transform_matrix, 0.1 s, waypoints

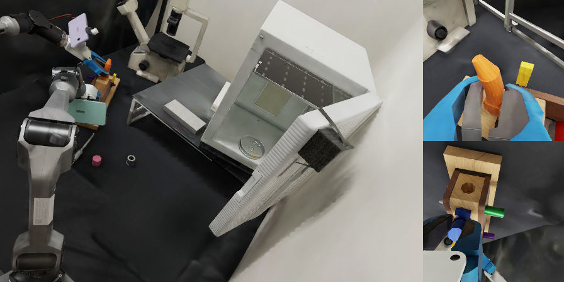R 470 78 124, 56 31 -77, -60 79 -11, 21. L 656 176 106, 67 -54 -50, -64 -77 -2, 22. Camera -174 -509 867, 74 13 -66, 47 -80 37
right matrix: -0.578 -0.597 0.556 0.470 -0.519 0.795 0.314 0.078 -0.630 -0.107 -0.770 0.124; gripper: 0.021
left matrix: 0.375 -0.636 0.675 0.656 -0.334 -0.772 -0.541 0.176 0.865 -0.022 -0.502 0.106; gripper: 0.022

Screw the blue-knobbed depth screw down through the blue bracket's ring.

right matrix: -0.750 -0.354 0.559 0.472 -0.200 0.927 0.318 0.077 -0.630 0.127 -0.766 0.125; gripper: 0.009
left matrix: 0.368 -0.639 0.675 0.656 -0.341 -0.768 -0.542 0.176 0.865 -0.031 -0.501 0.106; gripper: 0.006
